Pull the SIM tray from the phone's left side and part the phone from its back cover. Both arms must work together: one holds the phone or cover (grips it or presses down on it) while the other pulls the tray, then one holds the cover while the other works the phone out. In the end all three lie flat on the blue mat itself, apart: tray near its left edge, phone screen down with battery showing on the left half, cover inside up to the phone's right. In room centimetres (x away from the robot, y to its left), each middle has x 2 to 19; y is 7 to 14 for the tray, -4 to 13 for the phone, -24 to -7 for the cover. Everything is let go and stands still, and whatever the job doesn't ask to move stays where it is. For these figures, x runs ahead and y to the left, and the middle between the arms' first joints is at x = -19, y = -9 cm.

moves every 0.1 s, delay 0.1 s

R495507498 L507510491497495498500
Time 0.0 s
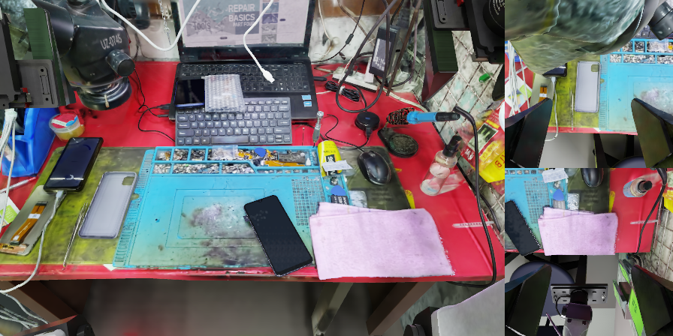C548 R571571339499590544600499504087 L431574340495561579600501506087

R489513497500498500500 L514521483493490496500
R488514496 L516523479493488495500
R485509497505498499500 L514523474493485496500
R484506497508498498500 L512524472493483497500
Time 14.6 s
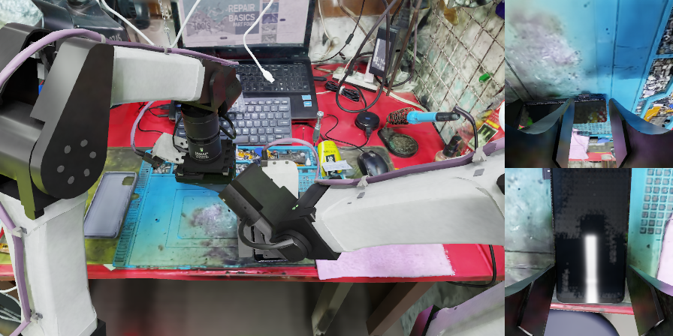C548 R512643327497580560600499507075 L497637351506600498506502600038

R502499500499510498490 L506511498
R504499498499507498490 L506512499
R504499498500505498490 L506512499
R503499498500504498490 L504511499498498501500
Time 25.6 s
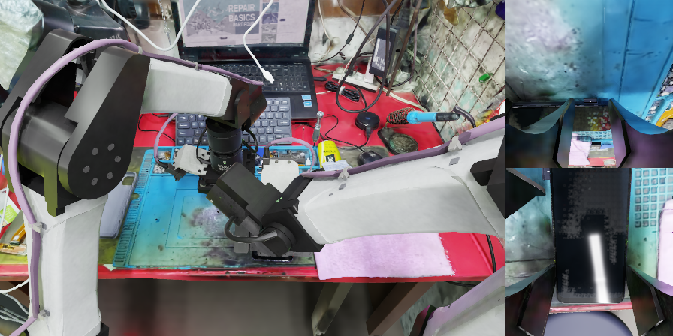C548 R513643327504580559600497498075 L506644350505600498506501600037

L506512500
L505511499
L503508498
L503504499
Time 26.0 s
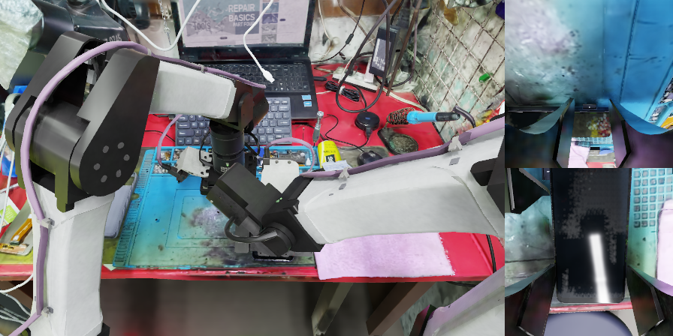C548 R513643327504580560600496498075 L507646350504600497505503600037

L503504499
L503504499
L502504499
L502504499
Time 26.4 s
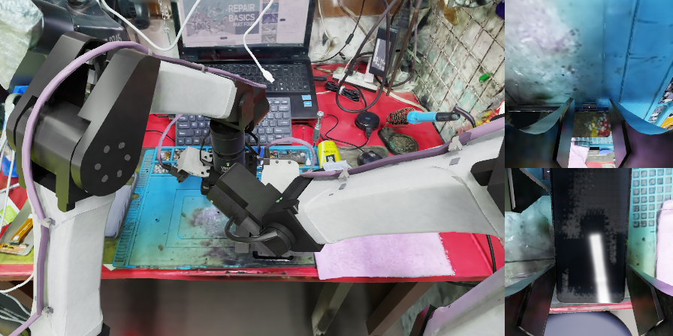C548 R513643327505580560600496497075 L507646350504600497505503600037

L501501498500500500488
L500499497500500500488
L500499497500500500466
R498501500 L500499497500500500473
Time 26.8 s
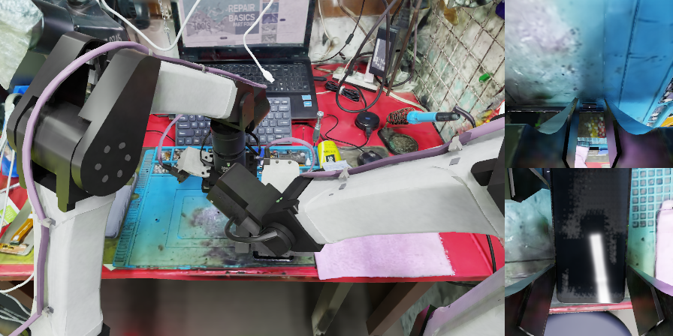C548 R513643327505580560600496497075 L507646350504600497504503600013

R498501500 L500499498500501499487
R498501500 L499499498500501499487
R498501500 L499499498500501499487
R498501500 L500499498
R498501500 L500499498
L496499498500500501490
R498500500 L493498498500500503490
L489498499500500503490
L485497499500500504490
L480498499500500504490
L477498499500501503490
L472498498
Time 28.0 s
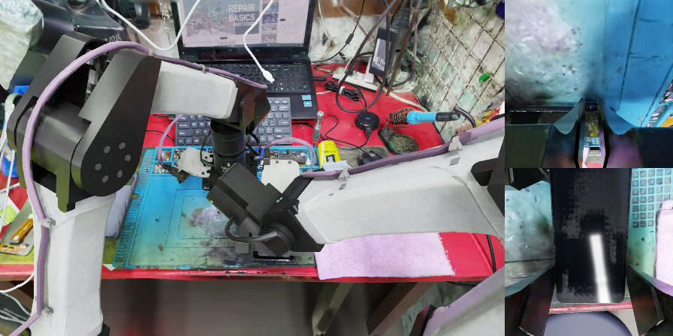C548 R513643327504580559600497498075 L507646350505600497505503600013

L471498499500501502490
R503500500 L473498499
R505500500 L474498499500501503490
R506501500501501497490 L475498499
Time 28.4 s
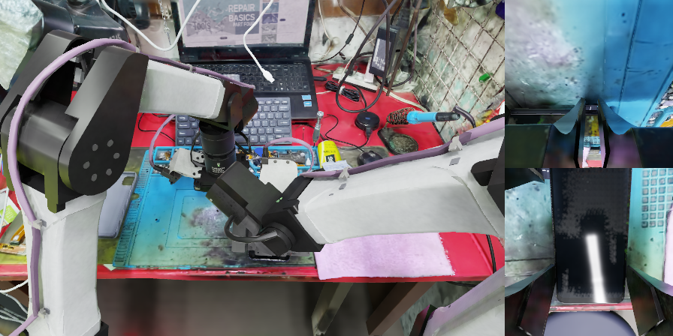C548 R511643327501581559600500498075 L503645350507600496505503600013

R506501499500501497490 L473497499500500503490
R506501499500501497490 L471497499500500504490
R506501499500501497490 L471497499500500504490
R506501499500501497490 L475498499500500504490
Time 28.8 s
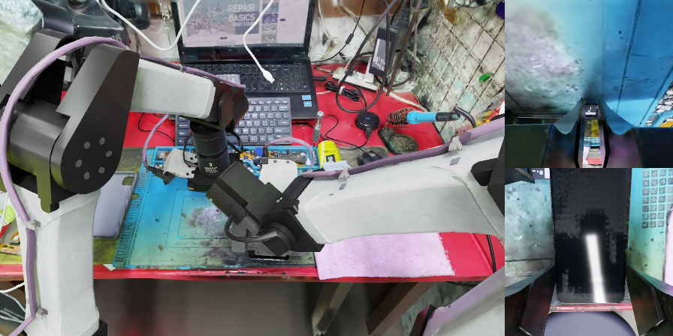C548 R511643327501580559600500498075 L500645350509599496505504600013

R506501499500501497490 L479497498501500505490
R506501499 L481497498501500505490
R505501499 L482497498501500505490
R504501499 L482497498501500506490
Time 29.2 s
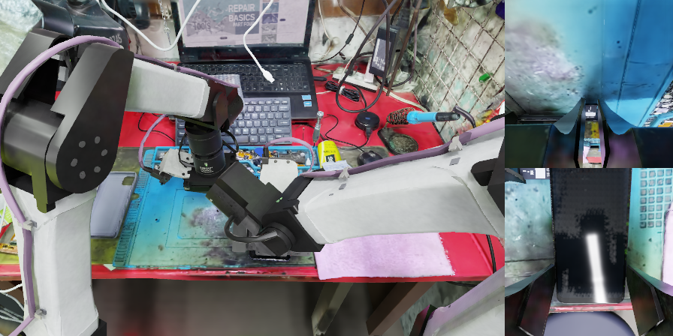C548 R511643327502580560600499498075 L500645350510599496505504600013

R503501499 L482497498500500506490
R502500500 L483497498500500505490
L488498498500500504490
L494498498
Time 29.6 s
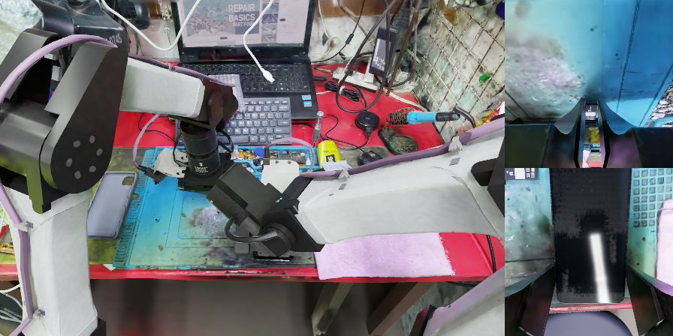C548 R513643327504580559600496497075 L495645350506600496505504600013

L499497499
L501498500
L503498501
L503498501
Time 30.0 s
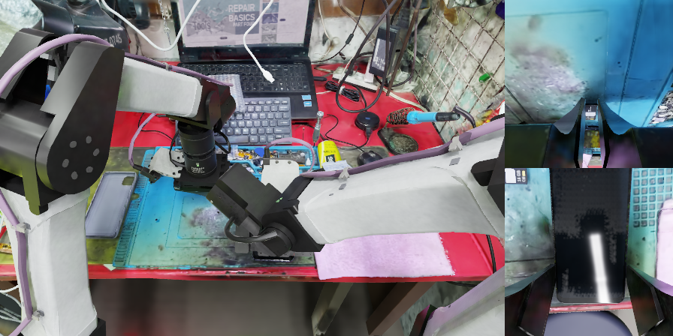C548 R513643327504580559600496497075 L494645349504600496505504600013

L503498501
L503498501
L503498502
L503498502
L503498502
L503498502
L503498502
L502498502
L502498502
L502498502
L502498502
L502498502
L501498502
L493494491501501500490
L484489480
L480489473499502500490
L471494471498504500490
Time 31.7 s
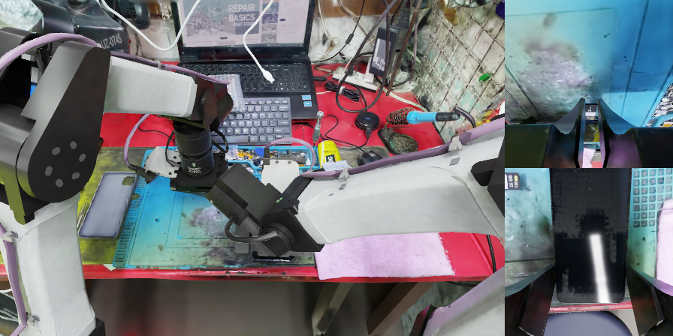C548 R513643327504580559600496497075 L492641345505600498505501600013

L464500472497506501490
L464505471496507501490
L463505474497508501490
L462506477498509501490
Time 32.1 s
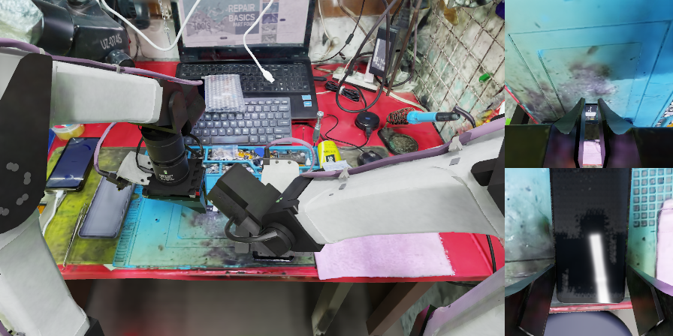C548 R513643327504580559600496497075 L481639339505600498508502600013

L463507479498509501490
L461508482498510500490
L461509485499511500490
L463509487499510500490
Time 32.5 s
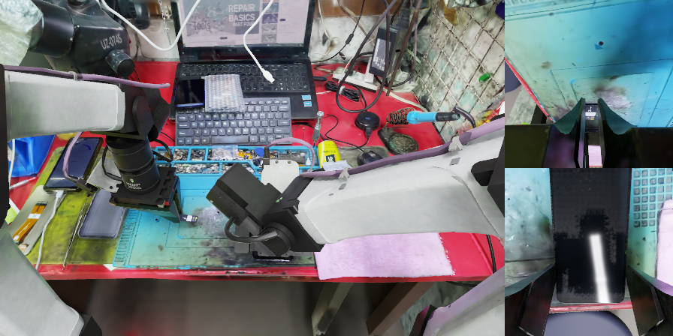C548 R513643327504580559600497498075 L468638333505600496513503599013

L468511489500510500490
L475512493500509500490
L479514495500508500490
L483513497501507500490
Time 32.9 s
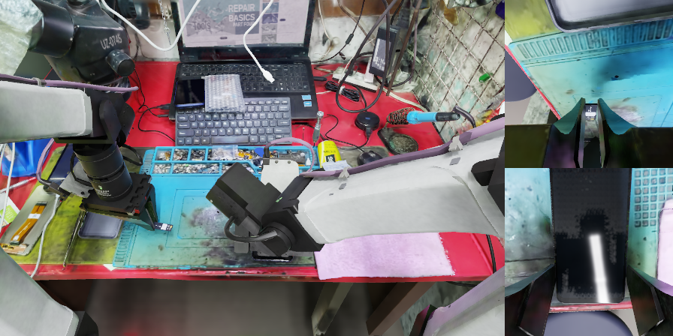C548 R513643327504580559600497498075 L458640330505600495519504598013

L486513497500506500490
L488513497500505500490
L489512498500504500490
L490513497500503500490
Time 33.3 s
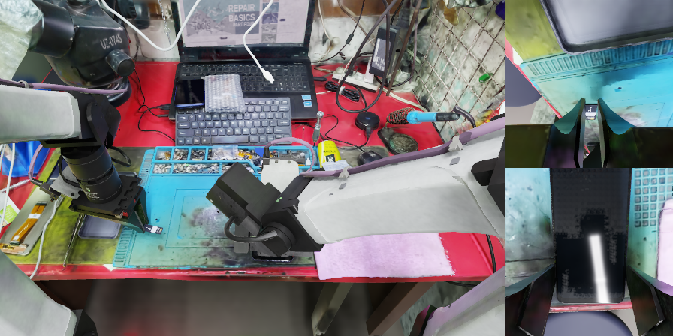C548 R513643327504580559600497498075 L455640329505600496522503597013

L493515497
L496517498
L498516498
L498514499
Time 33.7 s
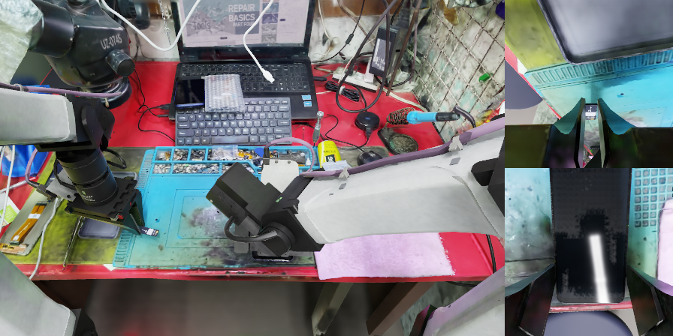C548 R513643327504580559600497498075 L454642329505600497523502597013

L498513498
L498513498
L498513497
L498513497
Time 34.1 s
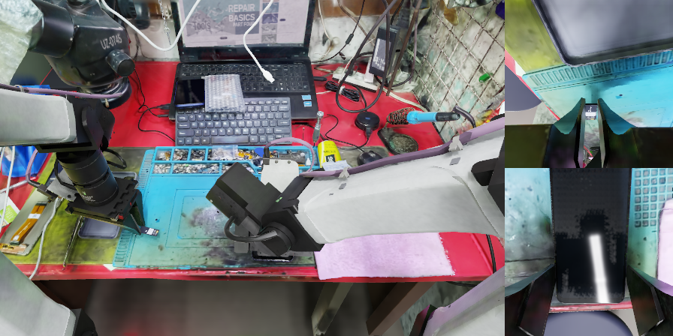C548 R513643327504580559600497498075 L454642329505600497524501597013

L499511497
L499508498
L500504499
hold
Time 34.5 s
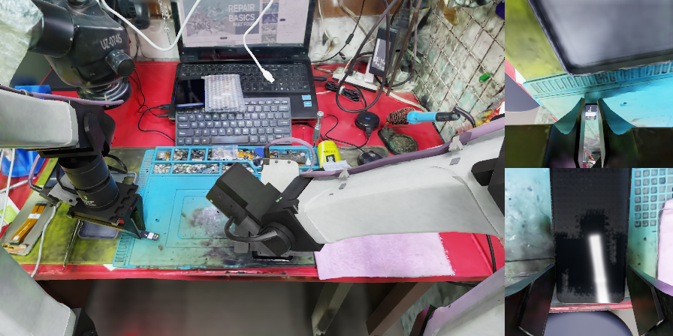C548 R513643327504580559600497498075 L453645329505600496524503597013

hold
hold
hold
R500501500500500500514 L500500499499500500520
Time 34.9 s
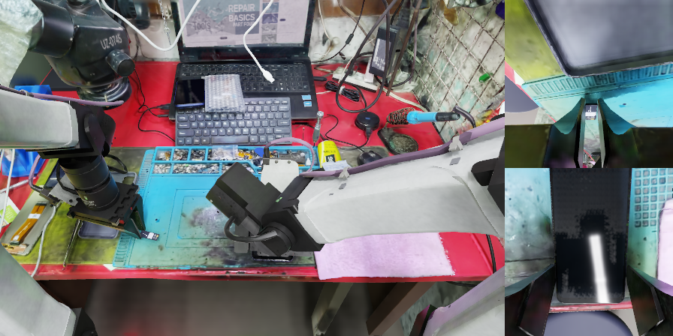C548 R513643327504580559600497498075 L453645329505600496524503597013

R500500500500500500512 L500500499499500500520
R500500500500500500512 L500500499499500500517
hold
R502502499
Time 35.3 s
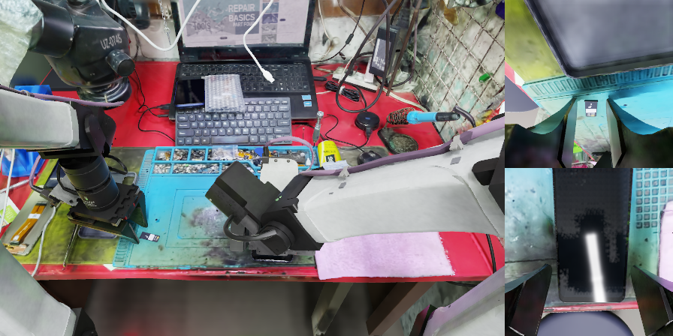C548 R512643327504580560600497498086 L453645329505600496524503597032

R502502499
R502502499
R502502499
R502502499
R502502497 L500491500
R502501496 L500483500
R502501494 L513476501500506500540
R502501492 L526472503501512500540
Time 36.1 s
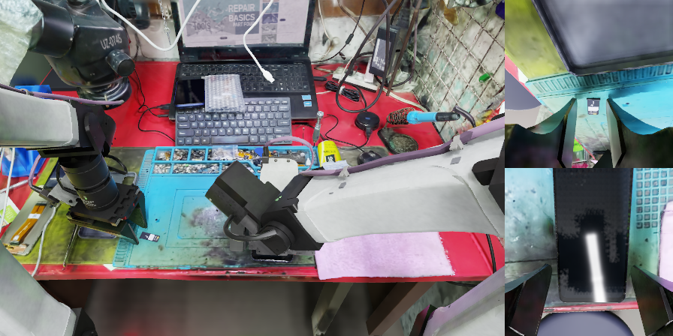C548 R512643327503580560600497498086 L453643328505600493524505597047

R503501491 L530474502502513500539
R504501489 L533478502502517500516
R505501488 L533482502501519500510
R506501487 L536484504502523500500
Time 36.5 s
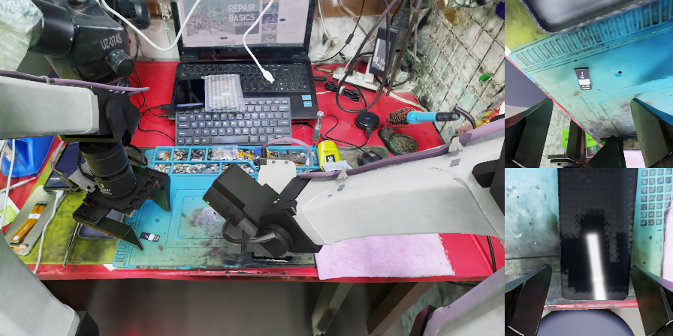C548 R511643326502580560600498499086 L463639328504600493541505591086

R508502486 L539488505501525500500
R510502486 L538493503500526500500
R511503486 L538495503499526500500
R511502488499501498493 L538495504500526500500
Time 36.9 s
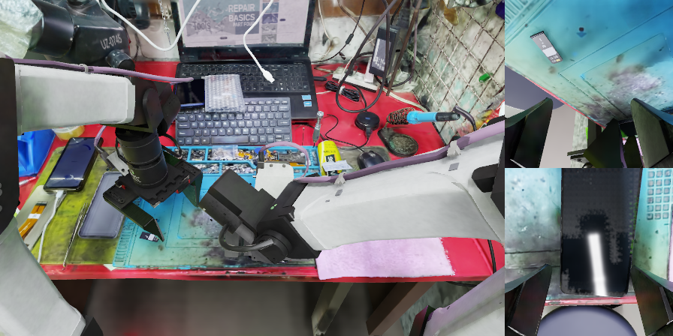C548 R509643325501580560600499499086 L474637329502600493564504577086

R512502490499502497493 L539494506500526500500
R511501491 L538495508500526500500
R510500491 L536496510499527500500
R510500491 L534498512499527500500
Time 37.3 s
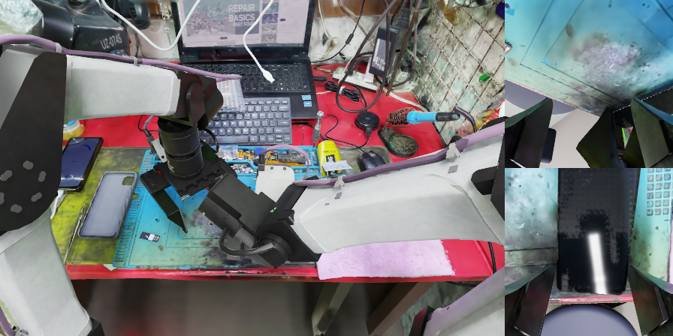C548 R510643324502580560600499498080 L486636332501600493582504557086

R511500492 L533498513498527501500
R510500493 L533499513498527501500
R509500496 L534499513499528500500
R506501497500500498460 L534500511499528500500
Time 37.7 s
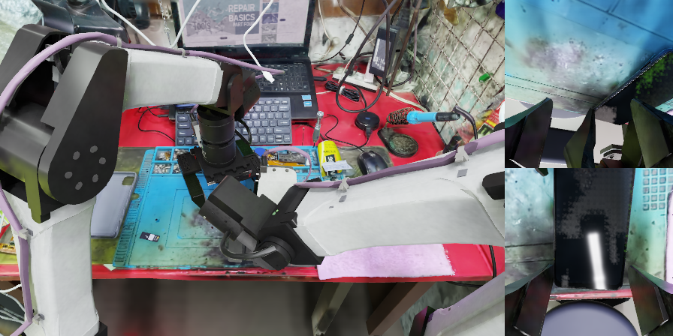C548 R511643323503580560600499497080 L495637338499600493594504533086

R504501498500500499460 L533500508499527500500
R503501499500499499460 L525500504499521500500
R503501500500499499460 L521501499499516501500
R502501500500499499460 L517502496499512501500
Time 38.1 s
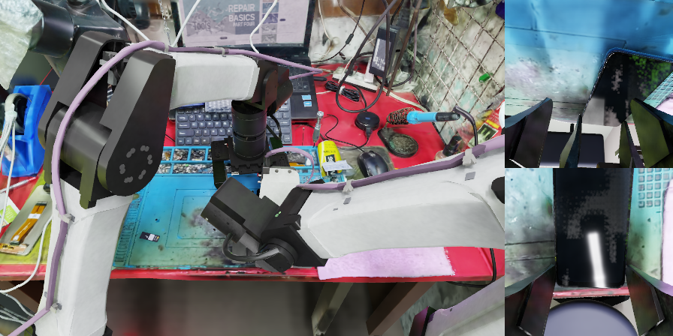C548 R512643322503580560600499497075 L503638341498600493599503511086

L518502496499510500500
L518503496499509500500
L515502497500507500500
L514502498500506500500
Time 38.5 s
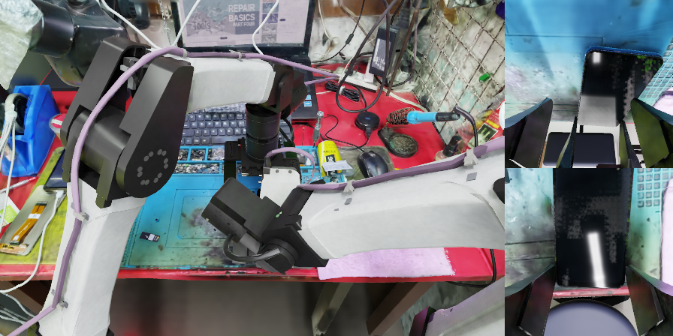C548 R512643322503580560600499497075 L507639340497600493600503503086

L513501498500506500500
L514501499500506500500
L513501498500505500500
L511501497500504500500
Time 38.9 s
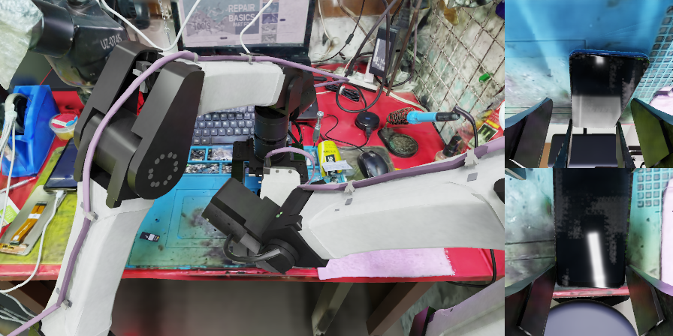C548 R512643322503580560600498497075 L510640341497600494600503498086

L507500497500503500500
L505500498
L505500499
L505500499
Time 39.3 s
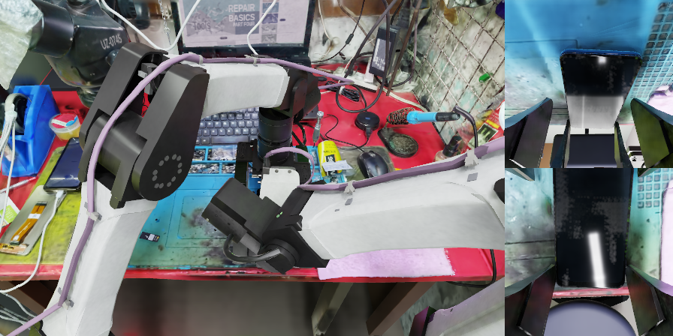C548 R512643322503580560600498498075 L510640340497600494600503497086

L505499499
L504500499
L502500499
hold
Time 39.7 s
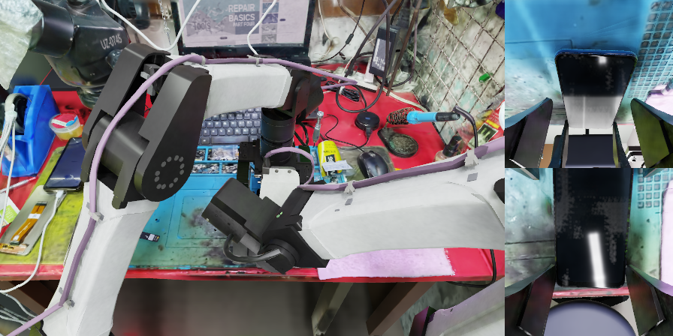C548 R512643322503580560600498498075 L512640340497600494600503496086

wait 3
L501502497500501500500
L502505495
L502507495
L501509496
L499512497
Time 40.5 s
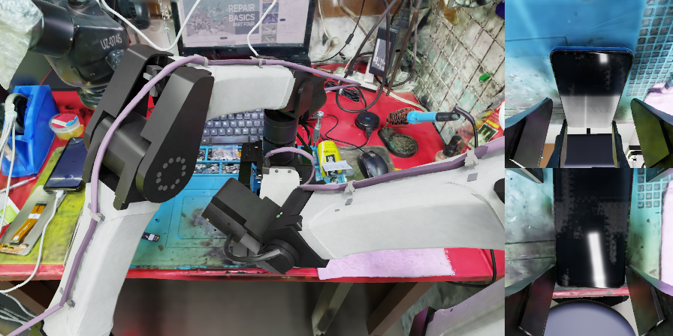C548 R512643322503580560600498498075 L512640339496600493600503494086

L498515498
L499515500
L501515501
L501515502
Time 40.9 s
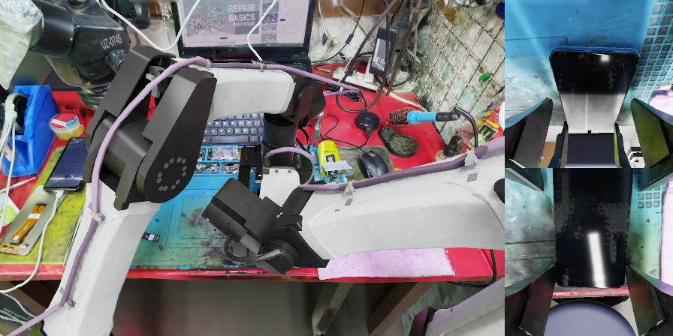C548 R512643322503580560600498498075 L512642338496600493600504494086

L501515501
L501514501
L501512501
L501510501
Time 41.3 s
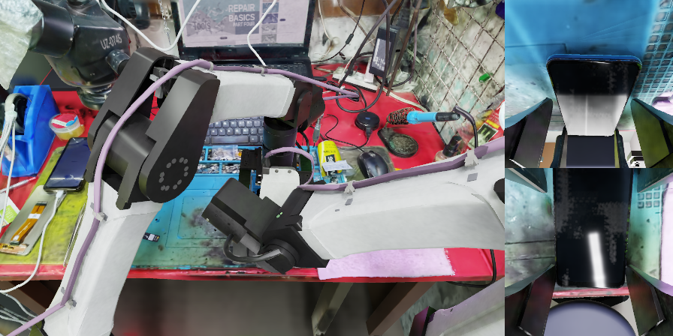C548 R512643322503580560600498498075 L512644338496600493600504494086

L500508501
L500508501
L500508501
L500506501
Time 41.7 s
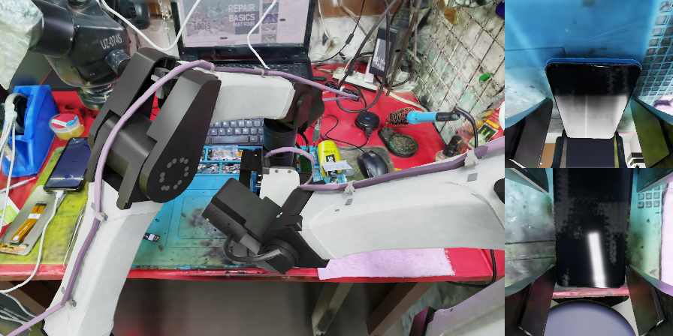C548 R512643322503580560600498498075 L512645338496600493600504494086

L501504501
L500504500
L500499500
L500495500
L500494500
L501493501
L501493501
L501493501
L501493501
L500493501
L500493501
L501493501
L501493501
L501493501
L500493501
L500494501
L500494501
L500494501
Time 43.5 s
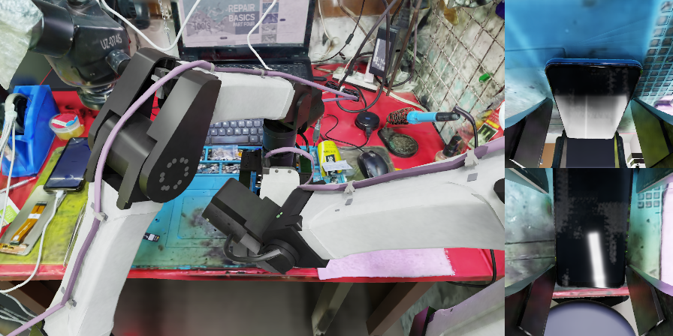C548 R512643322503580560600498498075 L512645338496600493600504494086

L500495501
L500496501
L500496500
L501497501
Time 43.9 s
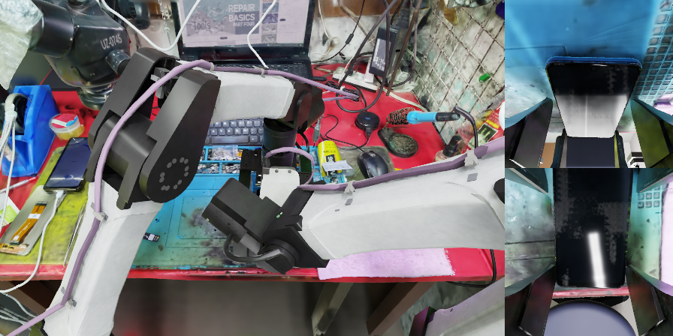C548 R512643322503580560600498498075 L512645338496600493600504494086

L501497501
L500498501
hold
hold
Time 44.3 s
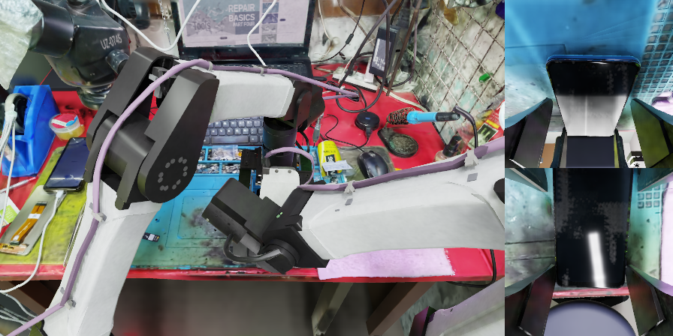C548 R512643322503580560600498498075 L512644339496600493600503494086

hold
hold
L500500500
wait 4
L500500500500501500470
L500500500500501499469
L500500500500501500481
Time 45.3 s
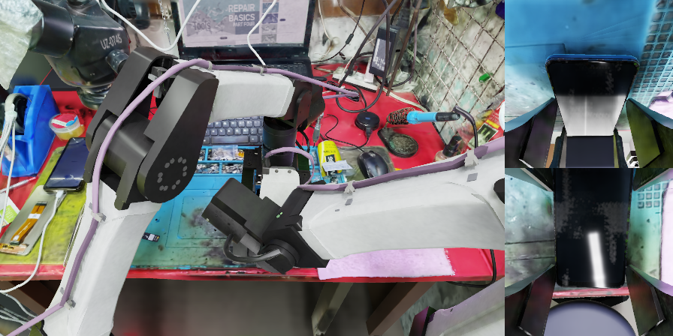C548 R512643322503580560600498498075 L512644339496600494600503494075

L500500500500501500482
L500500499500501500482
L500500500500500500482
R500501500
hold
R500502500 L500498500
R500503500 L500497500501500500490
R500504500 L500494500502500500490
R500504500 L500492500503500499490
R500504500 L500490500504500499490
R500504499 L500487500505500499490
R500504498 L500487499505500499490
R500505497 L500486498505500499490
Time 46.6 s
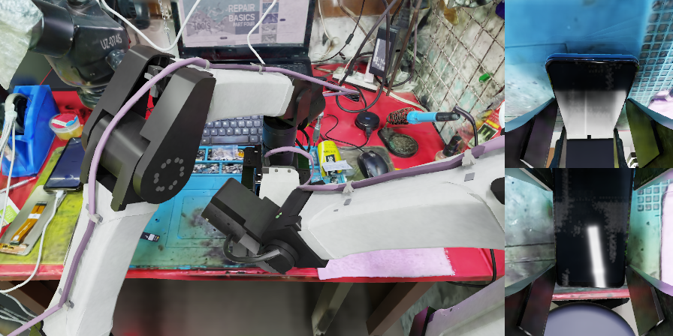C548 R512643323503579562600498498075 L512643340497600497600503494075

R500505497 L499488498504500499490
R500505496 L499490497
R500505496 L500491497
R500505495497500500490 L500492497
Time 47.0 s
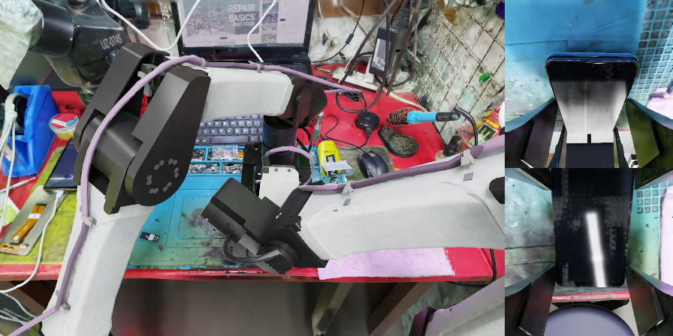C548 R512643323503578562600498498075 L512642340497600500600503494075

R500505495497500500490 L500493497
R500505495497500500490 L500493496
R501505496497500500490 L500493497
R501505496497500500490 L499494497
R500506495497500500490 L499497497
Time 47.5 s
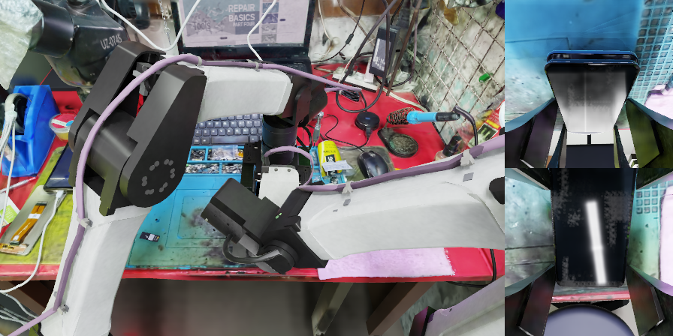C548 R512642324504578563600497497075 L512640340498600502600502494075

R499506494496500501490 L499499497
R499506494496500501490 L499501497
R500506495496500500490 L499501497
R500506494496499500490 L499501498
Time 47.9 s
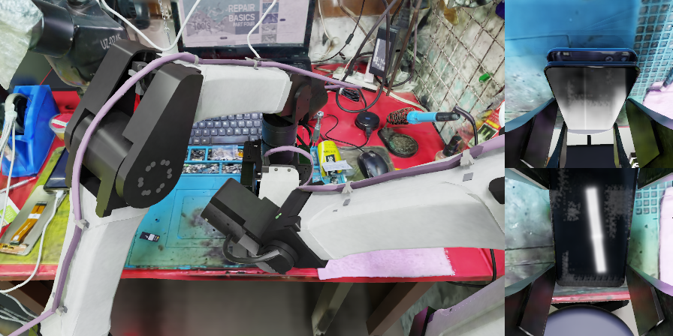C548 R512642324504578563600497497075 L512640340498600502600502494075

R500506494496499501490 L499502498
R500506494496500501505 L499502498
R499506494496500501500 L499501498
R499506494496499501500 L499501498
R499506494496499500500 L499500498
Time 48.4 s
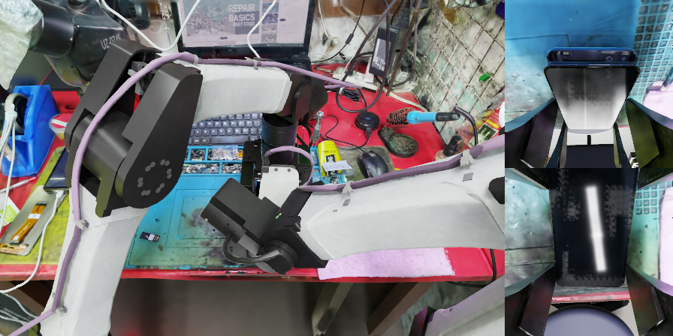C548 R512642324504578563600497497075 L512639340498600502600502494075

R499506494496499501500 L499498499
R499506494496500501500 L500496500500500501490
R499506494496500501500 L500493501501500501490
R499506494496499501500 L500490503502500500490
R499506494496499501500 L500487506
R499506494496499501500 L500485508504500500490
R499505494496499501500 L501485511504500500490
R500504494496499501500 L502488515504500500490
R500503494496499501500 L503492519504501500490
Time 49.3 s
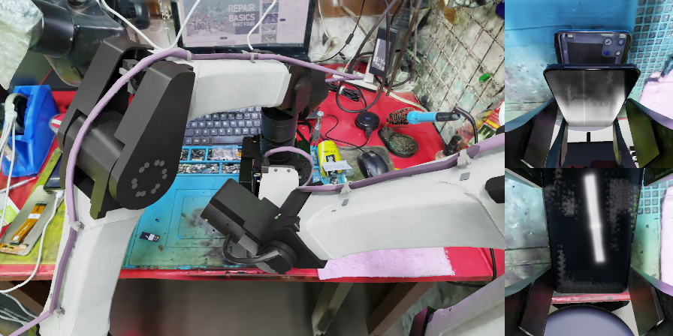C548 R512643324504578563600497497075 L512635339498600502600502495075

R500502494497500500500 L503496521504501500490
R500502495497500500500 L504501521504501500490
R500501495 L503504522503500500490
R501500496497500500500 L503507523502499500490
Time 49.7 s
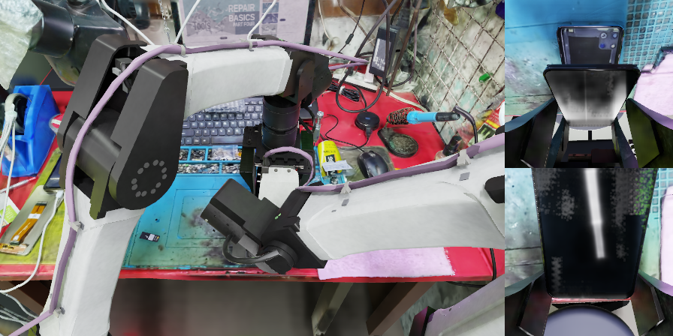C548 R512643324504578563600497497075 L512630341498600503600502493075

R501500495 L503510524501499501490
R501500495 L503515522
R500500495 L502521518
R501500495 L502523515
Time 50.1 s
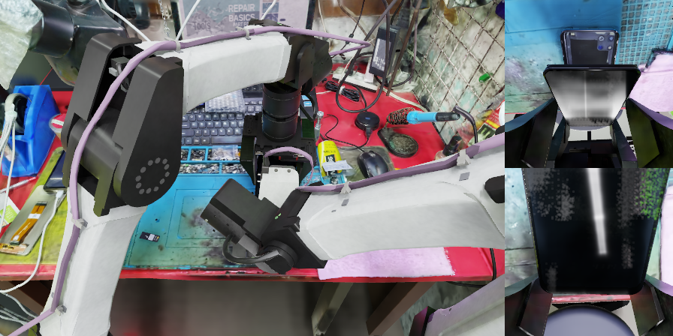C548 R512643324504578563600497497075 L512627344499600504600502494075

R501500496 L502522514
R501500496 L502522515
R501500496 L503522515
R500500495 L502520514
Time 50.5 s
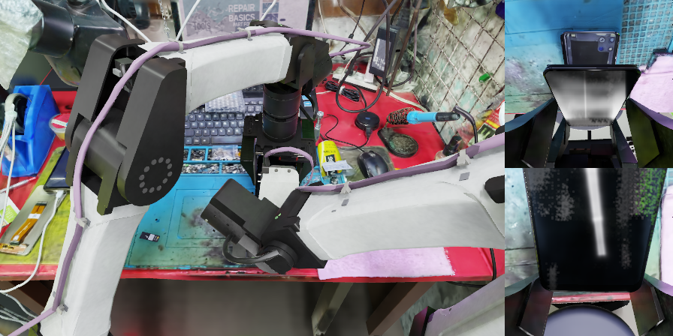C548 R512643324504578563600498497075 L512629344497600502600503494075

R500500495 L502515511
R500500495 L503507509
R501500496 L504501507
R501500496 L503500504
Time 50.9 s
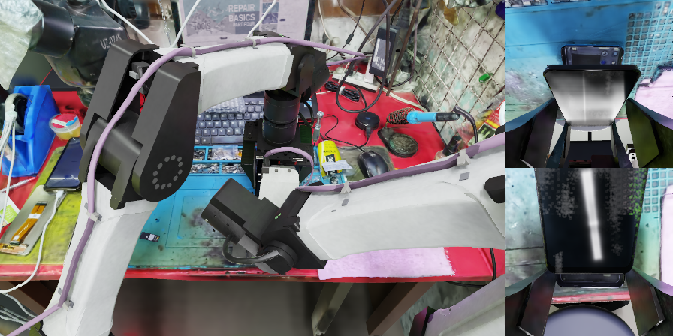C548 R512643324504578563600498497075 L513632346497600503600503494075

R501500496 L502500502
R500500496
R500500496
R500500496
